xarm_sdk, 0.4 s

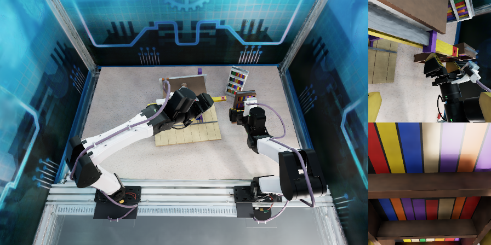R 373 -268 120, 91 6 -41, 7 -100 2, 84. L 285 -59 262, 55 -58 -60, 17 -63 76, 92. Camera -152 -7 942, 48 2 -88, 0 -100 -2
right.set_servo_cartesian([372.8, -267.7, 119.8, 176.7, -65.5, 7.2])
right.set_gripper_position(766)
left.set_servo_cartesian([284.7, -58.9, 261.6, 128.3, -13.9, 32.4])
left.set_gripper_position(837)

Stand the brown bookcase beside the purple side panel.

right.set_servo_cartesian([370.2, -245.1, 126.5, 183.2, -76.5, 2.2])
right.set_gripper_position(394)
left.set_servo_cartesian([284.6, -58.9, 261.5, 128.4, -13.9, 32.4])
left.set_gripper_position(849)
